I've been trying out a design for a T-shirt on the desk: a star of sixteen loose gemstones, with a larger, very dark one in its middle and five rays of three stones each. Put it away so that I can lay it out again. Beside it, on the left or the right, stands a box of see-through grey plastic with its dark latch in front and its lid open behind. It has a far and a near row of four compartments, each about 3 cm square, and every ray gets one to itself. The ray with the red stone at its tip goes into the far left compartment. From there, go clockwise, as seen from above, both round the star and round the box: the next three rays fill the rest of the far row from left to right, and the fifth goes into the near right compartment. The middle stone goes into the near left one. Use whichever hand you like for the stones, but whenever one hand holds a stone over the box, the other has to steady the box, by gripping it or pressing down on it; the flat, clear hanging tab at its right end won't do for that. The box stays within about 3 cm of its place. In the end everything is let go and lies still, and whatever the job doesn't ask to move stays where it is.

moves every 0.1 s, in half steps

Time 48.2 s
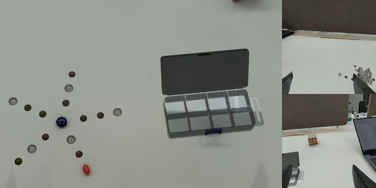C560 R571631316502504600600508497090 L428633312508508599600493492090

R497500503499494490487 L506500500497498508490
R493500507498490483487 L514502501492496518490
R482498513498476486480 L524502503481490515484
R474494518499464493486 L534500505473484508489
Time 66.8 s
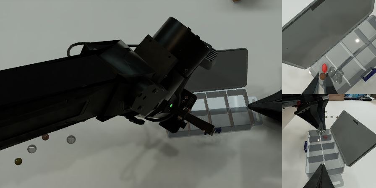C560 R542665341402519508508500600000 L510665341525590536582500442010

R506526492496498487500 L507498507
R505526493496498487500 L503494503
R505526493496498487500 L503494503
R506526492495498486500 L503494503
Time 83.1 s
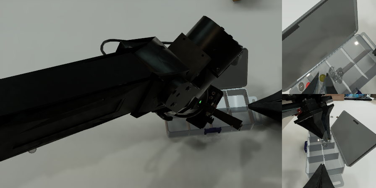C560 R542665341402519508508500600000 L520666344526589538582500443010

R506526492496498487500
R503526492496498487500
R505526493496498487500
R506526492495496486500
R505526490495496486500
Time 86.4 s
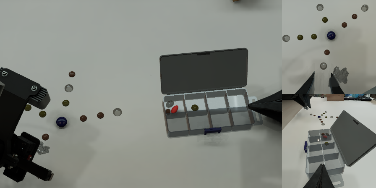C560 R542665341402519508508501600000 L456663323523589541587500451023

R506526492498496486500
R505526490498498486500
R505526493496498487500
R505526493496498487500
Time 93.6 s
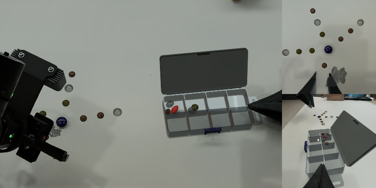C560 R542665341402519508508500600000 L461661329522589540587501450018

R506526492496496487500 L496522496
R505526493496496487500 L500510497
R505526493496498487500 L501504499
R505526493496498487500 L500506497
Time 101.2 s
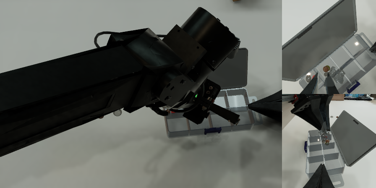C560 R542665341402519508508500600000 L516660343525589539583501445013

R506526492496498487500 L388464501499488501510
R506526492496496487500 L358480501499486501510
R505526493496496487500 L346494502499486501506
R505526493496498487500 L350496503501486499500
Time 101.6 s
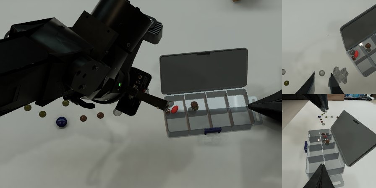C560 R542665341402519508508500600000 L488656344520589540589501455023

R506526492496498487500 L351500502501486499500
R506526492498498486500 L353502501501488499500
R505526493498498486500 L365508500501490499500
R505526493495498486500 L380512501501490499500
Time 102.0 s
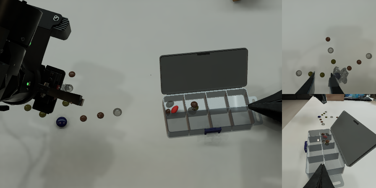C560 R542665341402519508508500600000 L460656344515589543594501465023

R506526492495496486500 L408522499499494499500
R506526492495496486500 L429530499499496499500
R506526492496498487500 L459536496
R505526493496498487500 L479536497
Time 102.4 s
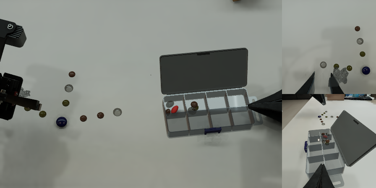C560 R542665341402519508508500600000 L447661344513589543595501469023

R505526493496498487500 L496522501
R506526492496498487500 L500512500
R506526492498498486500 L501506499
R505526493496498487500 L500508497
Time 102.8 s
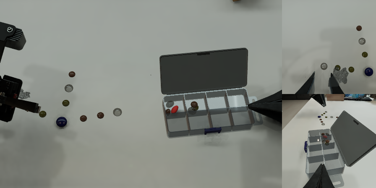C560 R542665341402519508508500600000 L447662344514589544595501468023

R505526493495498486500 L500508497
R506526492495498486500 L500508497
R506526492495496486500 L500506497
R506526492495496486500
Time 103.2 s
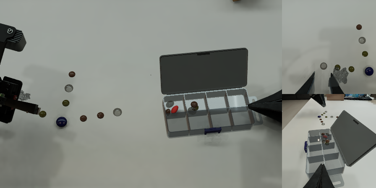C560 R542665341402520508508501600000 L447663344515589544595500467023

R505526493496498487500
R505526493496498487500
R505526493498498486500
R506526492498498486500
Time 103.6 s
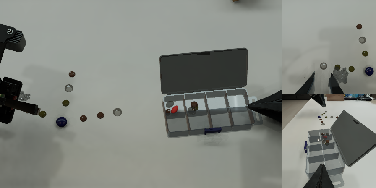C560 R542665341402519508508500600000 L447663344515589543594500467023

R506526492498496486500
R505526493496496487500
R505526493496498487500
R505526493496498487500
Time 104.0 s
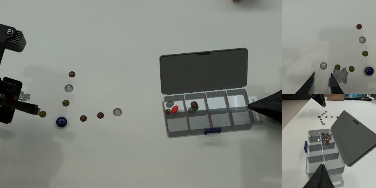C560 R542665341402519508508500600000 L447663344515589543594500467023

R505526493496498487500
R506526492496498487500
R506526492496498487500
R505526493496498487500 L503512506
R505526493495496486500 L502526511
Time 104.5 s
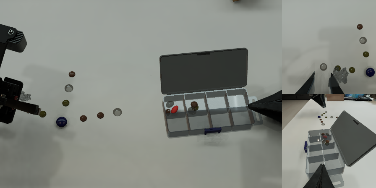C560 R542665341402519508508500600000 L447664344515589543594500467023

R506526492495496486500 L502532511
R506526492498498486500 L502528509
R505526493498498486500 L503520506
R505526493498498486500 L501516504
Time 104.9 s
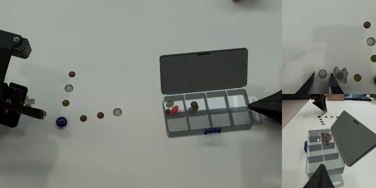C560 R542665341402519508508500600000 L447670345515589543594500467023

R506526492495498486500 L500508503
R506526492496498487500 L500504500
R505526490496496487500 L499504496500500500486
R505526493496496487500 L499504496499500501486
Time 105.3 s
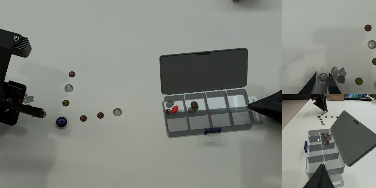C560 R542665341402519508508500600000 L447670346515588545595500467017

R505526493495498486500 L500504494497500500492
R506526492496498487500 L502504493
R506526492498498486500 L500504494
R505526493496498487500 L500504494
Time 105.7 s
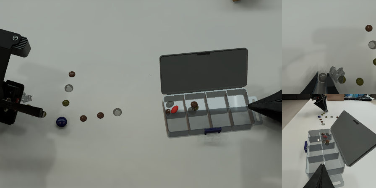C560 R542665341402519508508500600000 L447670346515588545595501468013

R505526493496498487500 L502490493497500500505
R506526492495498486500 L503476495
R506526492495496486500 L524448497500502500500
R503526492495496486500 L543418509504504499500
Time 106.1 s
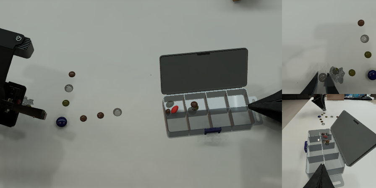C560 R542665341402520508508501600000 L450665344516590541594499465013

R506526492496498487500 L593420513507506499500
R505526493496498487500 L626438508506508500500
R505526493496498487500 L649466504503510500500
R506526492496498487500 L647482505503508500500
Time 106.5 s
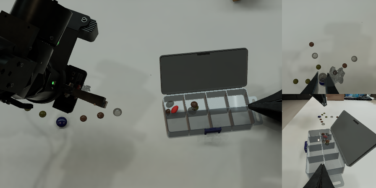C560 R542665341402519508508500600000 L475656344519590539590499457013

R506526492498498486500 L648490509506508500500
R505526493498498486500 L651490509507508499500
R505526493496496487500 L652492511506510497500
R506526492495496486500 L652492511506510497500
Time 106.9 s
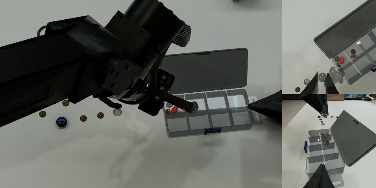C560 R542665341402519508508500600000 L501657344522590538586500450013

R506526492496498487500 L634502509504508499500
R505526493498498486500 L616508506506506500500
R505526493498498486500 L580520509
R506526492495498486500 L556528511506500497500
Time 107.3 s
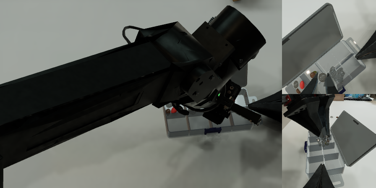C560 R542665341402519508508500600000 L525663342524590535582500443013

R506526492495496486500 L530522516506498497500
R505526493495496486500 L519514518507498496500
R506526492496498487500 L511506512504498496500
R506526492498498486500 L507498507
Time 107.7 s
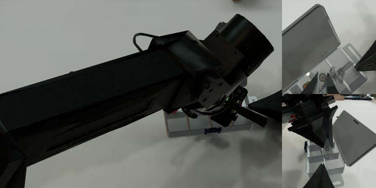C560 R542665341402519508508500600000 L528666344524590537583501444013

R505526493498498486500 L505498506
R505526493496498487500 L504498504
R506526492496498487500 L505496503
R506526492496496487500 L504496504
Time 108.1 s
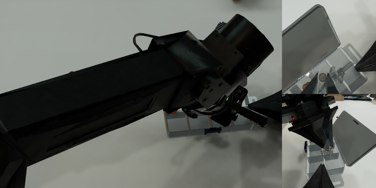C560 R542665341402519508508500600000 L528666344524590537583501444013

R505526493496496487500 L504496504
R505526493496498487500 L504496504
R506526492498498486500 L503496503
R505526493498498486500 L503496503
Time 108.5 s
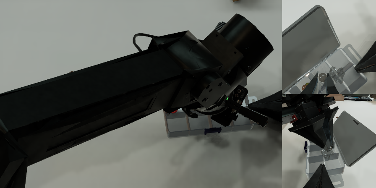C560 R542665341402519508508500600000 L528666344524590537583501444013

R506526492495498486500 L503496503
R506526492495498486500
R505526493495496486500
R505526493495496486500
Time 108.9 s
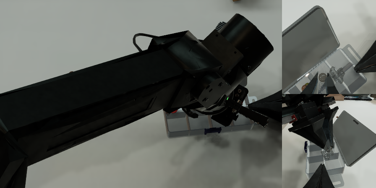C560 R542665341402520508508501600000 L528666344525589537583500444013

R506526492496498487500
R506526492498498486500
R505526493498498486500
R505526493498498486500
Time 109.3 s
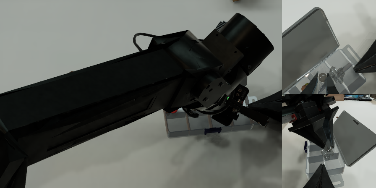C560 R542665341402519508508500600000 L528666344525589537583500444013

R506526492495496486500
R506526492495496486500
R505526490496498487500 L500500500503500500514
R505526493496498487500 L500500500503500500505
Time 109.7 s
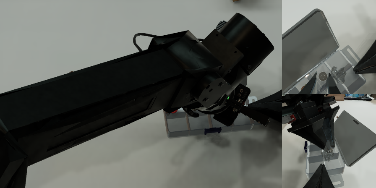C560 R542665341402519508508500600000 L528666345525589538583500444019

R505526493498498486500 L494486500
R506526492496498487500 L492474497
R506526492496498487500 L461458495499498501500
R505526493496496487500 L431446495500496500500
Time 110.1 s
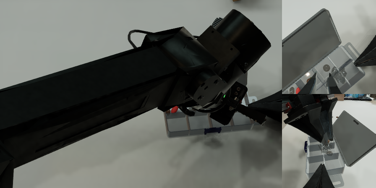C560 R542665341402519508508500600000 L524661344524589538583501445018

R505526493496496487500 L383456495500492500500
R506526492496498487500 L353472498500490500500
R505526490498498486500 L343486499501488499500
R506526492498498486500 L344490497503490497500
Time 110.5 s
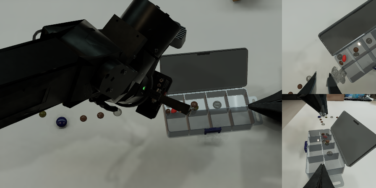C560 R542665341402519508508499600000 L500657343521590539587501451018

R505526493495498486500 L347492495503490497500
R505526493495496486500 L349494496503492497500
R505526493495496486500 L360502497501492499500
R506526492496498487500 L373506496501494499500
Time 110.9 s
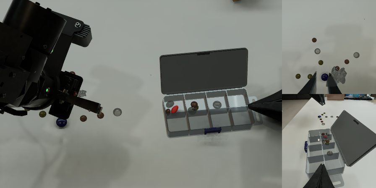C560 R542665341402520508508501600000 L466656342518589542592501460018

R506526492496498487500 L403518493
R505526493496498487500 L425524495501500499500
R505526493498498486500 L458530498
R506526492498498486500 L477532499
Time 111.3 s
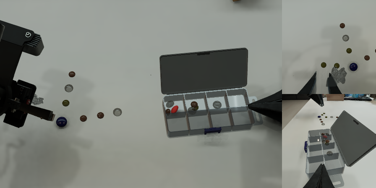C560 R542665341402519508508500600000 L453661341517589542593501462018

R506526492495496486500 L494520500
R506526492495496486500 L499510499
R505526490496498487500
R505526493496498487500
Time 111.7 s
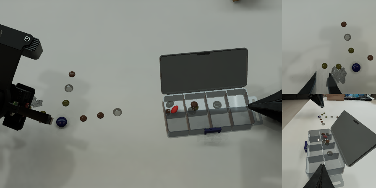C560 R542665341402519508508500600000 L453662341517589543592501461018

R505526493496498487500
R506526492495498486500
R505526493496498487500
R505526493496498487500
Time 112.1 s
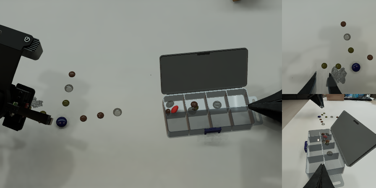C560 R542665341402519508508500600000 L453663341518589543592500461018

R506526492495498486500
R506526492495496486500
R506526492495496486500
R506526492496498487500
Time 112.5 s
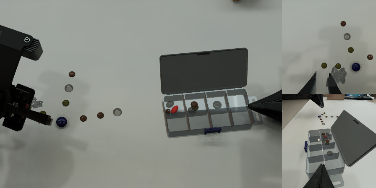C560 R542665341402520508508501600000 L453663341518589542592500461018

R505526493496498487500
R505526493496498487500
R506526492496498487500
R506526492496498487500
R505526493498498486500 L503514506
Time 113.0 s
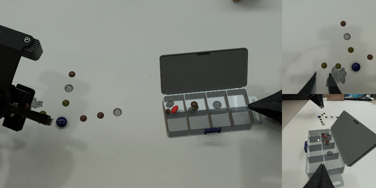C560 R542665341402519508508500600000 L453663341518589542592500461018

R505526493498498486500 L507526510
R506526492495498486500 L505532509
R506526492495496486500 L504530510
R505526493495496486500 L501522507
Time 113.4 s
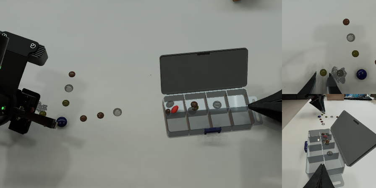C560 R542665341402520508508500600000 L453668342518589542592500461018

R503526492496498487500 L501516504
R505526493496498487500 L501508501
R506526492496498487500 L500506500
R506526492496496487500 L500506497499498501490
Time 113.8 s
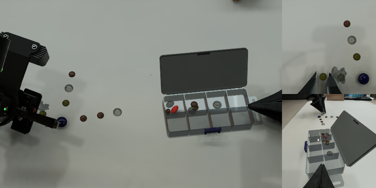C560 R542665341402519508508500600000 L453670343518588544592500461016

R505526493496496487500 L499506496499498501490
R505526493496498487500 L497506494497498500495
R506526492498498486500 L499506493
R506526492498498486500 L499504493
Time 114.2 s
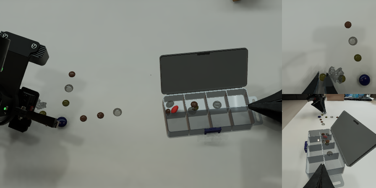C560 R542665341402519508508500600000 L453670344518588544592501461010

R505526493495498486500 L499504493
R505526493495498486500 L500492494
R506526492495496486500 L502480493
R506526492498496486500 L520452495499502501500
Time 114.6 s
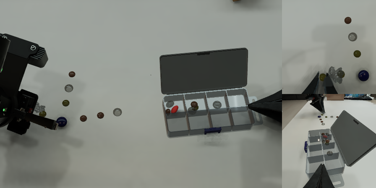C560 R542665341402520508508501600000 L453669342517590541592500461010

R505526490498498486500 L539424505
R505526493496498487500 L584418513507506499500
R505526493496498487500 L614436510503508500500
R505526493495498486500 L637464506503510500500
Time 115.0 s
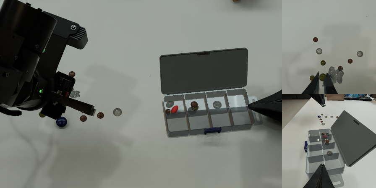C560 R542665341402520508508500600000 L471657342520589540589500455010

R505526493496498487500 L637480506503508500500
R506526492496498487500 L640488509503506500500
R505526493496496487500 L641486510504506499500
R505526493496496487500 L640490512504508499500
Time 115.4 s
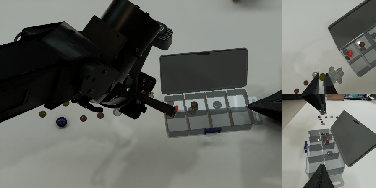C560 R542665341402520508508501600000 L499657342523590538586500449010

R506526492496498487500 L638492510504508499500
R506526492496498487500 L624500509504506499500
R505526493498498486500 L609506507504506499500
R505526493498498486500 L577514508
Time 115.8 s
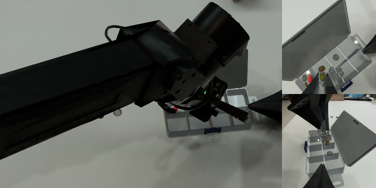C560 R542665341402519508508500600000 L522661343525590536583500444010

R505526493495496486500 L555520510504502499500
R505526493495496486500 L531516510
R506526492496498487500 L518512511506500497500
R506526492499498487500 L511504509506498497500
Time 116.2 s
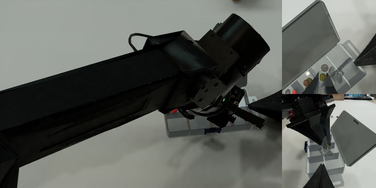C560 R542665341402519508508501600000 L527665343525590536582500443010

R505526493498498486500 L507498507
R505526493498496486500 L503494503
R506526492498496486500 L503494503
R506526492496498487500 L503494503
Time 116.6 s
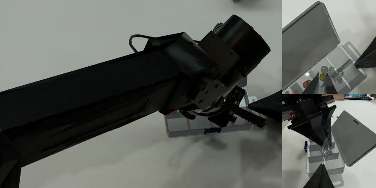C560 R542665341402520508508500600000 L527666344525589537582500443010

R505526493496498487500 L503494503
R505526493496498487500 L503496503
R506526492495498486500 L503496503
R506526492496498487500 L503496503
R503526492496498487500 L503496503
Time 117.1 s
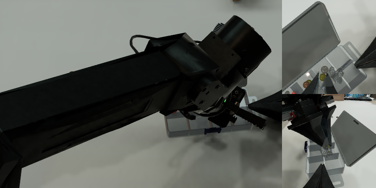C560 R542665341402519508508500600000 L527666344525589538583501444010

R505526493496498487500 L503496503
R506526492495496486500 L501496501
R506526492495496486500 L501496501
R505526493496498487500 L501496501
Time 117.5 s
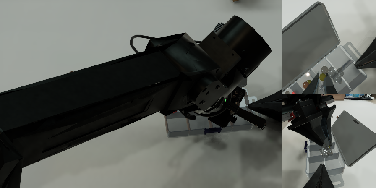C560 R542665341402520508508501600000 L527666344525589538583501444010

R506526492496498487500 L501496501
R505526493498498486500 L501496501
R505526490498498486500
R506526492497496484500
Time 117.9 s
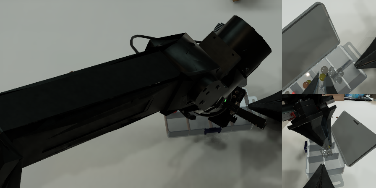C560 R542665341402519508508500600000 L527666344525589538583501444010

R505526493495496486500
R505526493495498486500
R506526492496498487500
R506526492496498487500
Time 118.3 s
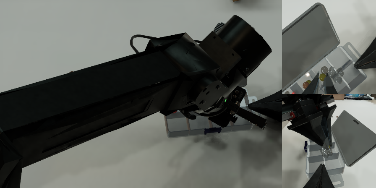C560 R542665341402520508508500600000 L527665344525589538583501444010

R505526493496498487500
R505526493496498487500
R506526492496498487500 L500498500500500500505
R506526492496498487500 L500498500500500500505
R505526493496498487500 L496488501
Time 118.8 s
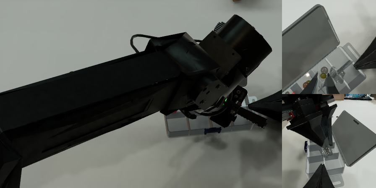C560 R542665341402520508508500600000 L527665344525589538583501444014

R505526493496498487500 L492478500
R506526492496498487500 L462462497
R506526492496496487500 L434454495500496500500
R506526492496496487500 L394464493500494500507
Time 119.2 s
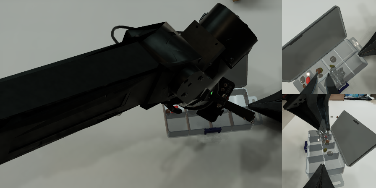C560 R542665341402520508508500600000 L519658343524589539584501445015

R506526492496498487500 L369482492500494500507
R505526493496498487500 L356494490499494499505
R505526493496498487500 L357496491499494499500
R505526493495498486500 L360498491500494497500
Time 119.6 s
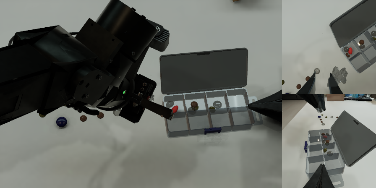C560 R542665341402519508508500600000 L494656341522589540587501450021

R506526492495498486500 L360502488501494499500
R506526492498498486500 L373508488
R505526490498496486500 L386514490499498499500
R505526493495496486500 L414524491
